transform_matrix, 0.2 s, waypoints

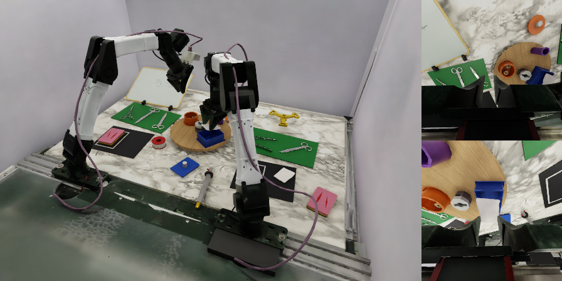R 344 -44 105, 1 1 -100, -59 -81 -1, 45. L 481 143 159, 47 -16 -87, -32 -95 0, 26. Camera -473 -370 673, 75 29 -59, 37 -93 0
right matrix: 0.810 -0.586 0.013 0.344 -0.586 -0.810 0.007 -0.044 0.006 -0.013 -1.000 0.105; gripper: 0.045
left matrix: 0.824 -0.319 0.469 0.481 -0.278 -0.948 -0.156 0.143 0.494 -0.002 -0.869 0.159; gripper: 0.026

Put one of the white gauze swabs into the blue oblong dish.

right matrix: 0.807 -0.590 -0.001 0.342 -0.590 -0.807 0.017 -0.041 -0.010 -0.013 -1.000 0.096; gripper: 0.000
left matrix: 0.825 -0.328 0.461 0.481 -0.284 -0.945 -0.164 0.143 0.489 0.005 -0.872 0.160; gripper: 0.025
